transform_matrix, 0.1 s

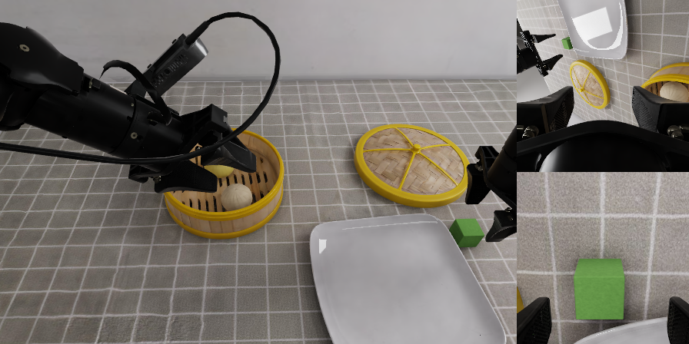R 350 -311 75, -1 0 -100, -100 -2 1, 65. L 301 74 229, 19 -70 -69, 16 71 -68, 59. Camera 6 37 532, 69 0 -72, 0 -100 0
right matrix: 0.025 -1.000 -0.015 0.350 -1.000 -0.025 0.004 -0.311 -0.004 0.015 -1.000 0.075; gripper: 0.065
left matrix: -0.967 0.164 0.194 0.301 -0.019 0.714 -0.700 0.074 -0.253 -0.681 -0.688 0.229; gripper: 0.059

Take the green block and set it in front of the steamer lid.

right matrix: 0.022 -1.000 -0.012 0.337 -1.000 -0.022 0.002 -0.310 -0.002 0.012 -1.000 0.109; gripper: 0.066
left gripper: 0.060
